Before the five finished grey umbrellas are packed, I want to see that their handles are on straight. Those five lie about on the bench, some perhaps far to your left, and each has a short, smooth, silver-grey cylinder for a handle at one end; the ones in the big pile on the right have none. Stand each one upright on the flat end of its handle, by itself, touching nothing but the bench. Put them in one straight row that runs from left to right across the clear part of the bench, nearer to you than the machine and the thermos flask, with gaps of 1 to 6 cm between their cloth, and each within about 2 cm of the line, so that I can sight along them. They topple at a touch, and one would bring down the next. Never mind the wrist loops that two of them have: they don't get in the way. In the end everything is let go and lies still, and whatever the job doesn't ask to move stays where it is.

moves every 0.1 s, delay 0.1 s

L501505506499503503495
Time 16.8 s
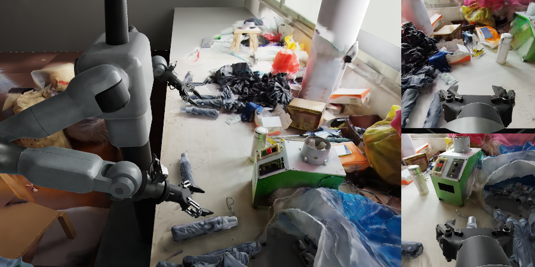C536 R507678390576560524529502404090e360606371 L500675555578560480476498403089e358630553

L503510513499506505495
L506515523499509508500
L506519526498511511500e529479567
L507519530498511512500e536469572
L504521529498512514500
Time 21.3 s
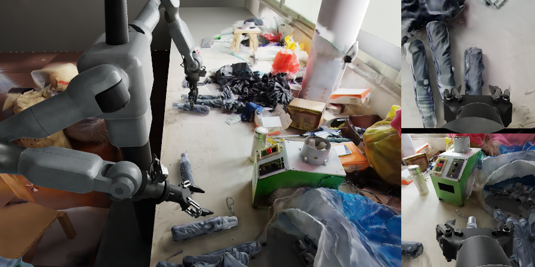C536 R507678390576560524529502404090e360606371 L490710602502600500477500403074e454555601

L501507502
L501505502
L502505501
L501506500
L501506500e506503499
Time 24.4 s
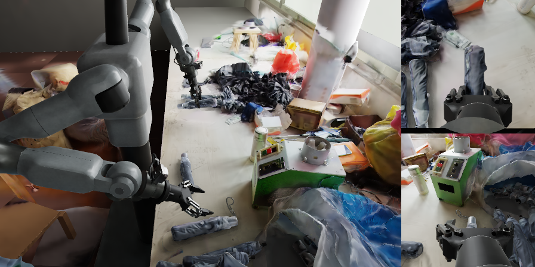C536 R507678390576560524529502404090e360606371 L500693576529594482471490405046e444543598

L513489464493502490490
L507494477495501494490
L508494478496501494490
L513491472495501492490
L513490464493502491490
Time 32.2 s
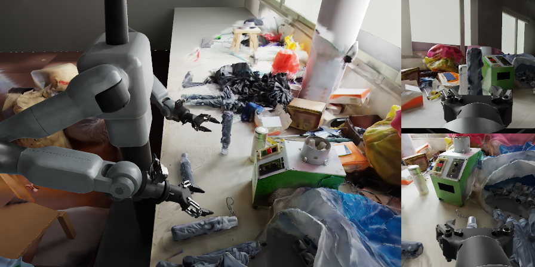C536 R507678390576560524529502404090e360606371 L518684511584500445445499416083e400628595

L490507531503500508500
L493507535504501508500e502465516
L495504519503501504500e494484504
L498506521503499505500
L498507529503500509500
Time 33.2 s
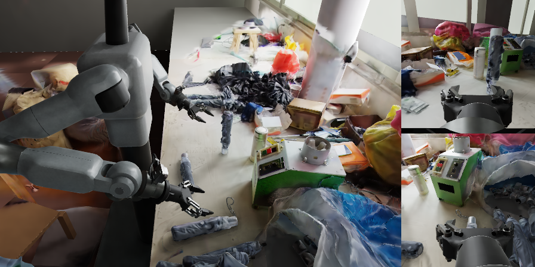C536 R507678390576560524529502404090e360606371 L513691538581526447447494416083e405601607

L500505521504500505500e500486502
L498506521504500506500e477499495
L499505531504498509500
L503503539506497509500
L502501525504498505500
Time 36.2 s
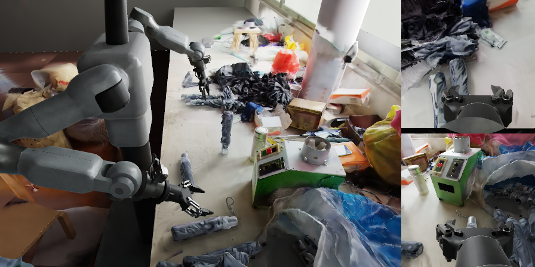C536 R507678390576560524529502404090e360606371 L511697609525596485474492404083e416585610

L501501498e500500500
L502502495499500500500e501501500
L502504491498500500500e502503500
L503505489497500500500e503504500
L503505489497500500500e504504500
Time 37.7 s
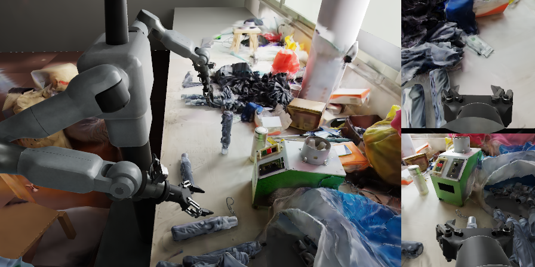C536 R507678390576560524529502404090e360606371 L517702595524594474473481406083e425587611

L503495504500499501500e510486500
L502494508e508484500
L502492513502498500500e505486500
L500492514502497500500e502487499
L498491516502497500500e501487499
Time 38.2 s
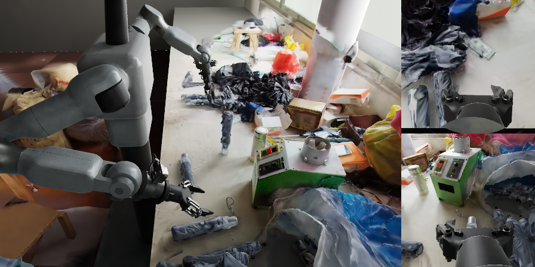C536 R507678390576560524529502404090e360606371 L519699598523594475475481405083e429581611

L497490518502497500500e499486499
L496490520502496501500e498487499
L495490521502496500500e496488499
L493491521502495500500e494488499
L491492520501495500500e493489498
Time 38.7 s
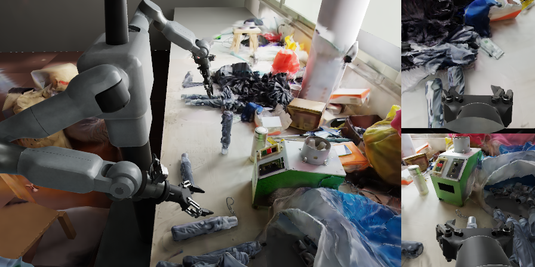C536 R507678390576560524529502404090e360606371 L517694607525595480482484403083e428575610

L492492519501496500500e493491498
L492492517501496500500e493492499
L493493514501496500500e493493499
L493495513501496500500e494494499
L494496511500497500500e495495499
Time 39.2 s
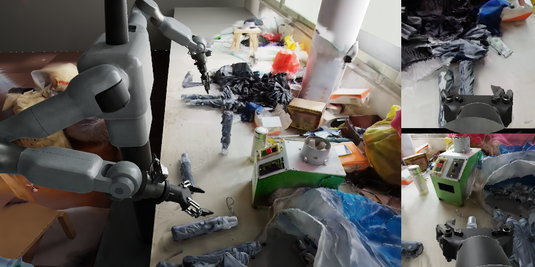C536 R507678390576560524529502404090e360606371 L513690616526595483489486402083e424571610

L495497508500498500500e496497499
L498498504e497498499
Le498499500
hold
hold
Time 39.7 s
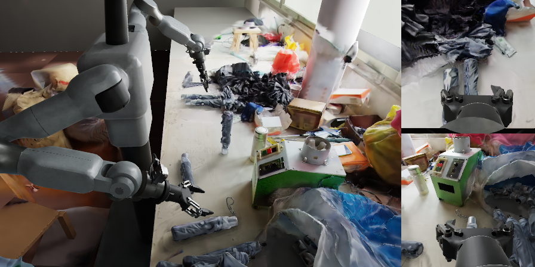C536 R507678390576560524529502404090e360606371 L511689619527595485492486401083e423570609

hold
hold
L500504499502500502482
L500508499504500505482
L501514496505501509487
L500517497506502511500e549478495
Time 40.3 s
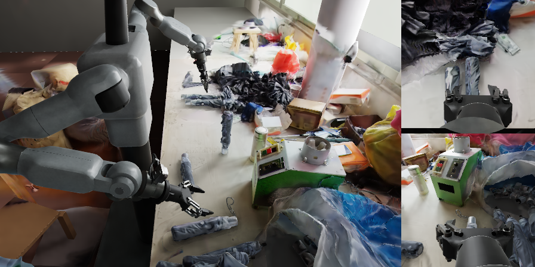C536 R507678390576560524529502404090e360606371 L511691619522597488493490401067e426570609

L499524500508502513500e560479492
L499530499508502513500
L497533499505502509500
L498530500503501504500e539502491
L498525501e536498489
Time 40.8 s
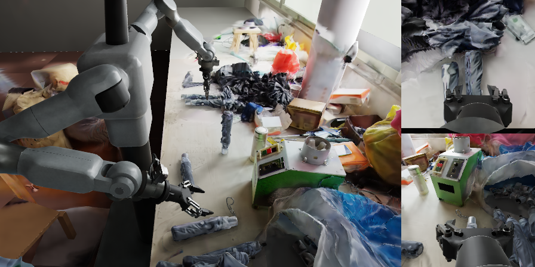C536 R507678390576560524529502404090e360606371 L512703618505600498492499400066e449566606

L497517503502501503500
L496515503
L500512500
L500511500e521498490
L500509501e525495488
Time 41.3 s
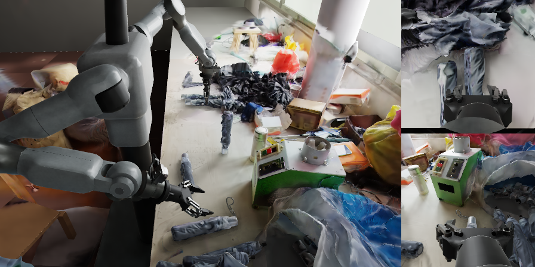C536 R507678390576560524529502404090e360606371 L511711619503600500491500400066e460567602

L497507502
L496506501
L499506500
L501506500e516499491
L501506500e518498490
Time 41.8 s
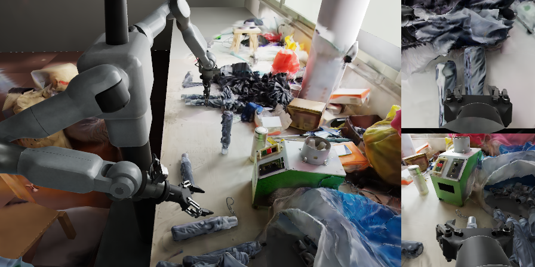C536 R507678390576560524529502404090e360606371 L511714619503600500491500400066e466566599

L497505502
L497504501500500500460
L499502500500500500460
L499501500500499500460
L498501499500499500460
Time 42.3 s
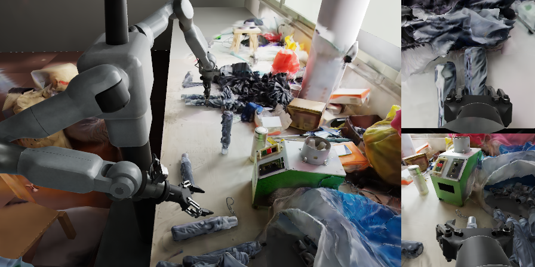C536 R507678390576560524529502404090e360606371 L512716619503600500491501400048e470566597

L498501499500500500460
L498501499500500500460e503499498
L498501499499500500460e503499498
hold
hold
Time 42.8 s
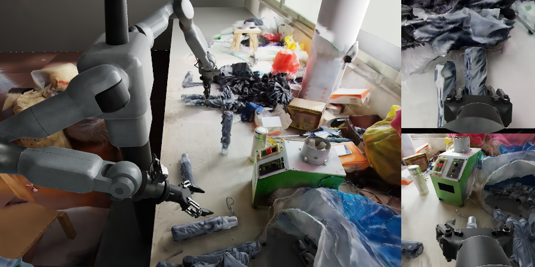C536 R507678390576560524529502404090e360606371 L511716619503600500491500400047e470566597

hold
hold
L499490500
L499479501
L498466491497501497490
L495460479494503493490e476461498
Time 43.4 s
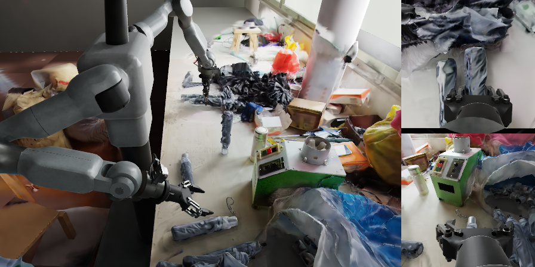C536 R507678390576560524529502404090e360606371 L510711619503600499491500400047e468562597

L495463462490504489490e468463500
L496467453489505488490
L503475454489505488490
L505482460491504490490
L507484465492504490490
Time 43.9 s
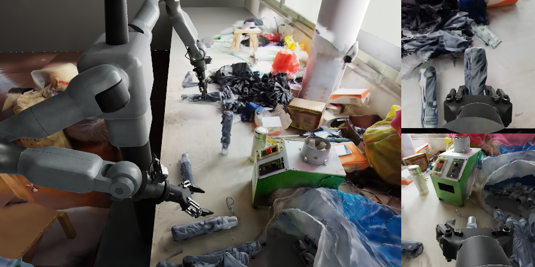C536 R507678390576560524529502404090e360606371 L508695600520596482482486403047e454547597

L505489478494502494490
L506490478494502494490
L510488471493503491490
L511487463492504489490
L511488464492504489490e481506507
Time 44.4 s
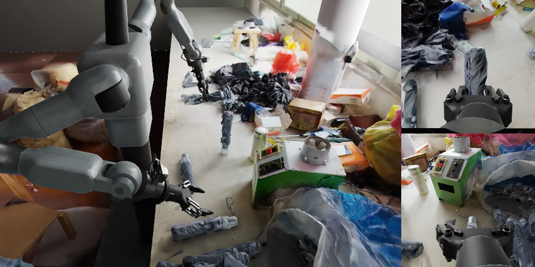C536 R507678390576560524529502404090e360606371 L511690586532590470474478406047e447546599

L511488464491503489490e481509508
L512488468492503489490
L511488468492504489490
L513488466491504488490
L511491471492503490490
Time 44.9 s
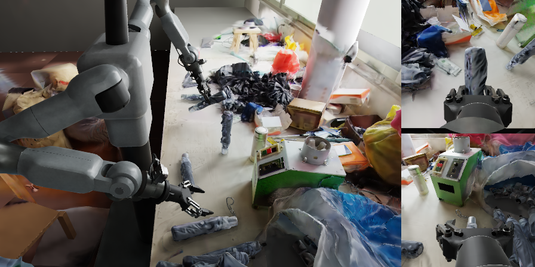C536 R507678390576560524529502404090e360606371 L516685569545577455462470412047e440550602

L511491471492503489490
L513489468491504487490
L510490473493503490490
L512490474493504489490
L515490469491505486490
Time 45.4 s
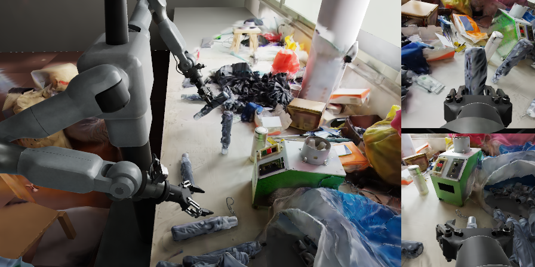C536 R507678390576560524529502404090e360606371 L520682555554561442451467419047e435560607

L511493477493504490490
L511492479494504489490
L515489473492506485490
L514491467491507483490
L516491471492506483490
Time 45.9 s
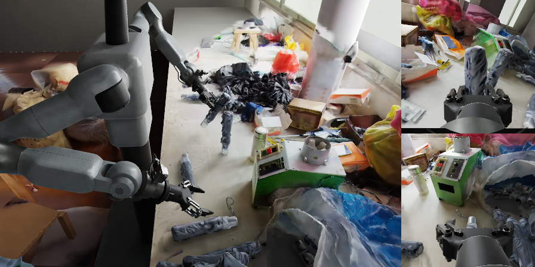C536 R507678390576560524529502404090e360606371 L524679539558540429435469430047e427581610

L517491475493507482490
L518492479494507483490
L515494490497504489490e499537490
L511496492498504490490e504528491
L508498490498506489490
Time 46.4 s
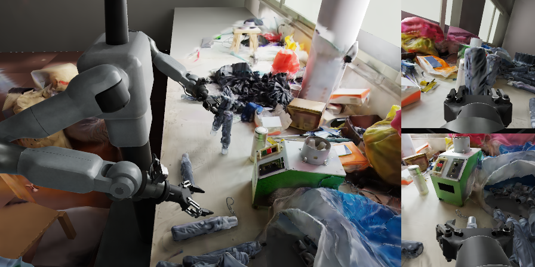C536 R507678390576560524529502404090e360606371 L529678528555518419421480442047e416614605

L508500489496505490490
L508499496498502493490
L507499497499502494490
L505499496499503493490
L506499495498503493490
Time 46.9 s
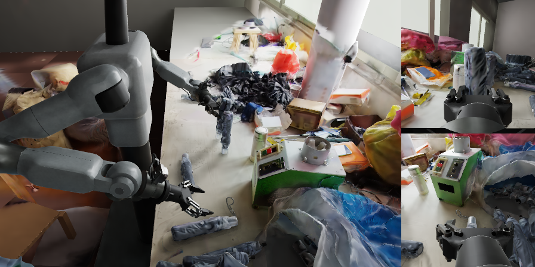C536 R507678390576560524529502404090e360606371 L530679523550508414415489449047e418626601

L506500497498502494490
L506498498499502495490
L504499498499502495490
L505498497499502493490
L504499497499502495490
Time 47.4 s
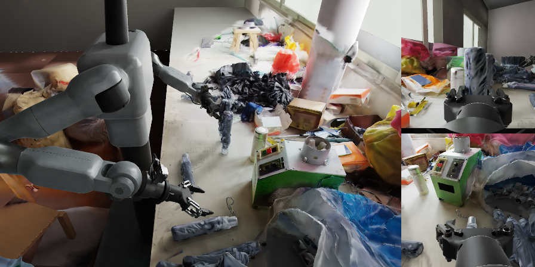C536 R507678390576560524529502404090e360606371 L531680521546502411411497454047e420632597

L504498500
L504497502
L503497501
L503496500
L503496500
L502497500
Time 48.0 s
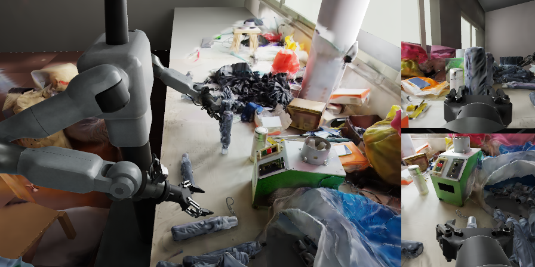C536 R507678390576560524529502404090e360606371 L532680520545500411411499455047e421635596

hold
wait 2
L500502500
L500504500
L500506500
L500505500
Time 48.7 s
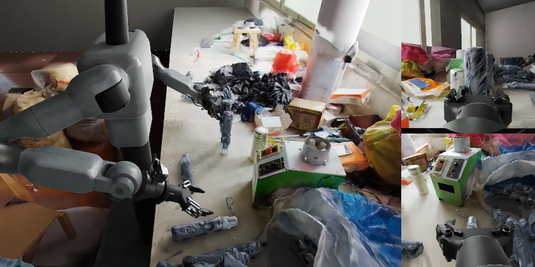C536 R507678390576560524529502404090e360606371 L532680520545499411411499455047e422636595

L499506500
L499507500e497509493
L499508500e496510492
L500505501
L499507501
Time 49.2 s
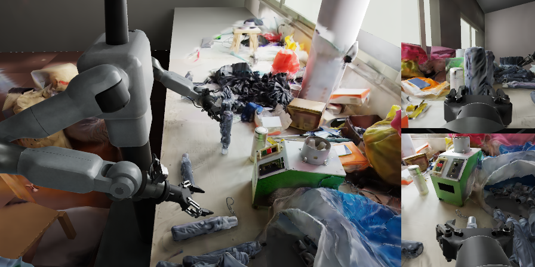C536 R507678390576560524529502404090e360606371 L533682520545499411411499455047e421639593

L499508501
L499509501
L500500500500500500490
L500500500
hold
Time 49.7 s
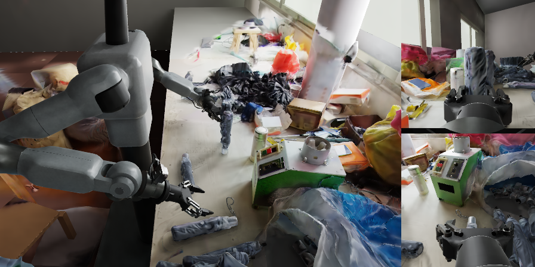C536 R507678390576560524529502404090e360606371 L533683520545498411411500455047e422640592

L500502501
L499502501
L499502501500500500538
L500502501500500500538
L500502500500500500532
L499501499500500500513
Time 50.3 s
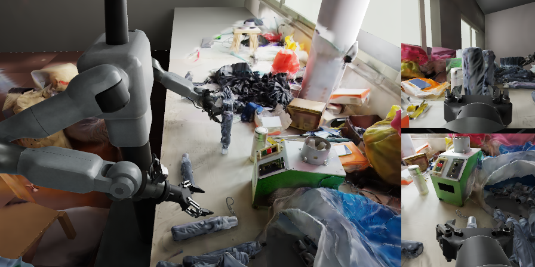C536 R507678390576560524529502404090e360606371 L533683520545498411411500455076e422640592

hold
hold
hold
hold
L495500508
L490500517
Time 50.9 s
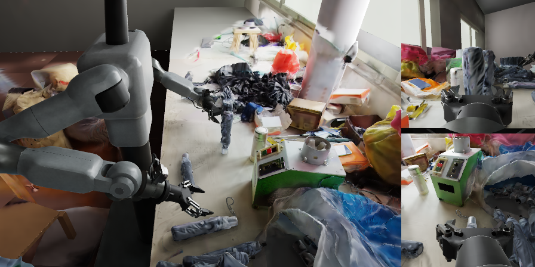C536 R507678390576560524529502404090e360606371 L533683520545497411411500455083e421639592

L486501527
L485501533
L490502523e491498500
L491503523501499501500e489499499
L487500528500498502500
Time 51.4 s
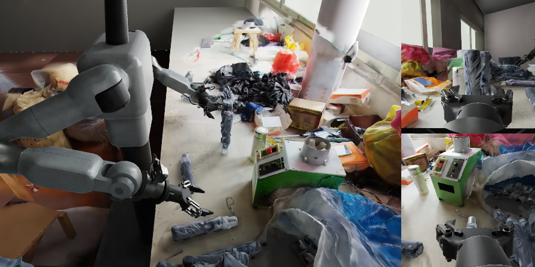C536 R507678390576560524529502404090e360606371 L527683532545498411411500455083e417635595

L486502534502498502500
L487502535503497503500
L488502536503495506500e485483508
L488502536504495507500e484481508
L492500524502497504500
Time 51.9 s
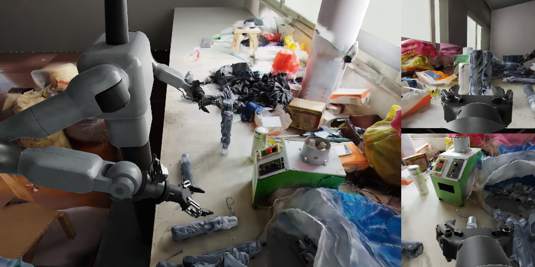C536 R507678390576560524529502404090e360606371 L520684548550504414414495450083e411629598

L493500524502496504500
L491502531503494507500
L490502537505494508500
L493500524503497505500
L494502523503496506500e493487504
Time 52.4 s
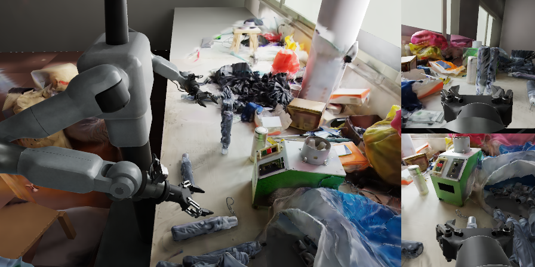C536 R507678390576560524529502404090e360606371 L517684563557513419419490442083e407618602

L493504531504495509500e493481505
L493502537505494509500
L496500525504496506500
L494503524504497508500
L494504531504496511500
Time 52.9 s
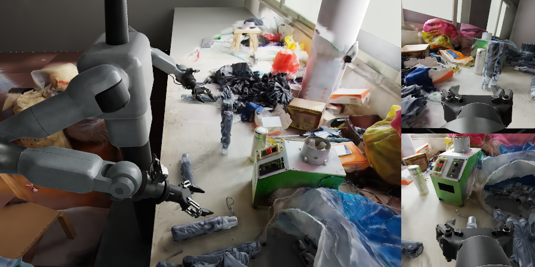C536 R507678390576560524529502404090e360606371 L513686576560526425426483435083e406608605

L496503535505496511500
L495504535506497512500
L496505536506497514500
L498503528505498511500
L497503528505499512500
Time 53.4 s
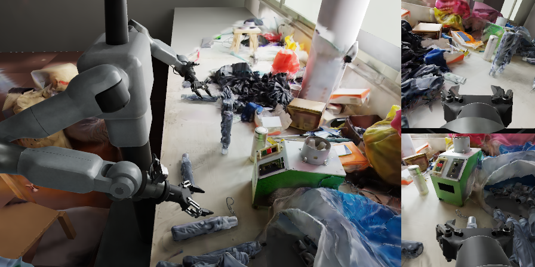C536 R507678390576560524529502404090e360606371 L511688593557546432435474429083e409599608

L495506533505499516500
L500502524504499510500
L499503522504499511500
L494507527504500517500
L498505532506500519500
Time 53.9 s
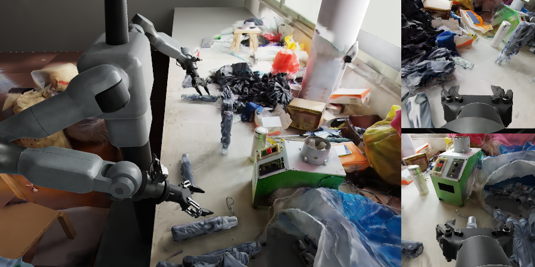C536 R507678390576560524529502404090e360606371 L509690606545562436444465425083e419591610

L495508532507500520500
L493509529507499519500
L494508528508499519500
L495506525508497518500
L495506524510497517500
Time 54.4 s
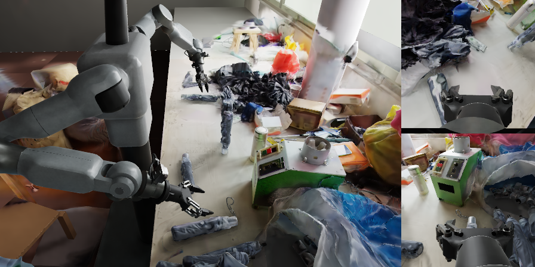C536 R507678390576560524529502404090e360606371 L508693620522581446458458420083e443579609

L495505521512496515500
L496504519513496514500
L497502515513496513500e519484493
L498502514514495512500e519483492
L499500507508497507500
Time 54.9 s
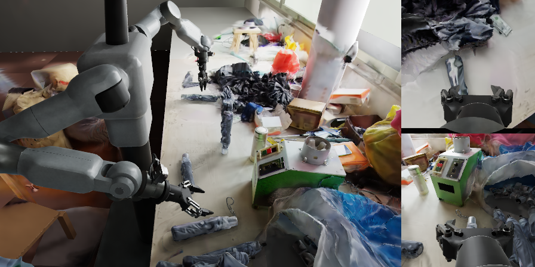C536 R507678390576560524529502404090e360606371 L505696631502595468476469408083e453574606

L498501504507498505500
L497502508511496507500
L500500504509498506500
L501499503508499504500e517486491
L498500505509497504500e519484489
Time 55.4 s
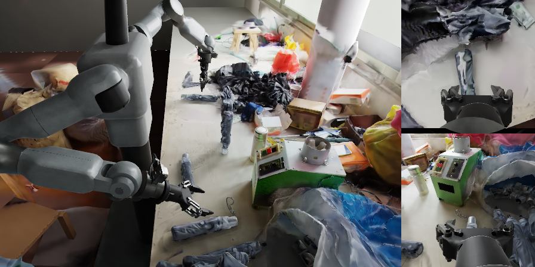C536 R507678390576560524529502404090e360606371 L504697634494598484484483403083e457568604

L496500505509498506500
L497500503507498505500
L499500503508498504500
L498501504509498504500e521488486
L501500501505499502500e520489487
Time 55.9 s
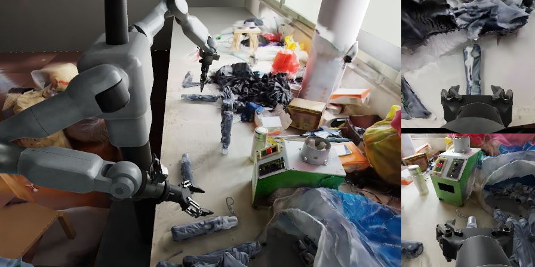C536 R507678390576560524529502404090e360606371 L503697637487599499490497400083e463564600

L498499502503501502500
L496500501
hold
hold
hold
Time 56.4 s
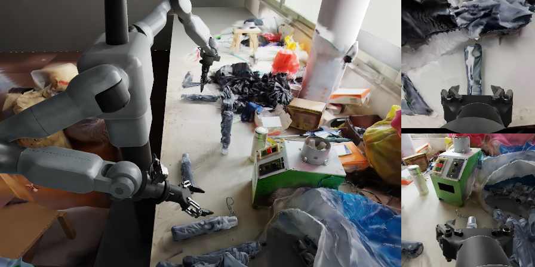C536 R507678390576560524529502404090e360606371 L502697638485599502490501400083e468562597

hold
L503509501500498500500
L504518501500497500500
L502525501500498500500
L501525501e524517490
L500522501499499500500e526514488
L497513504
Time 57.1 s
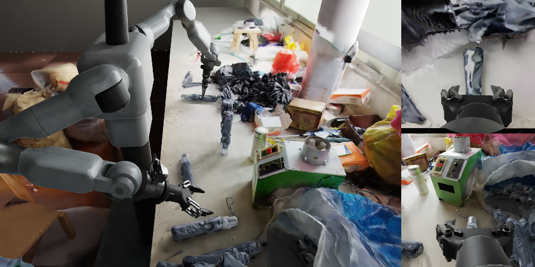C536 R507678390576560524529502404090e360606371 L505707637486599501494500400083e473568595

L498511504
L500511501
L500511499e514507491
L500508499e516505489
L497506502
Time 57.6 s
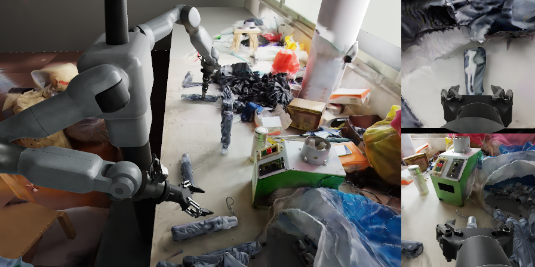C536 R507678390576560524529502404090e360606371 L505712637486599501494500400083e479573592

L498505502
L499505500500500500488
L501505499500500499488e509504494
L501506499500500500492e511505492
L497504500
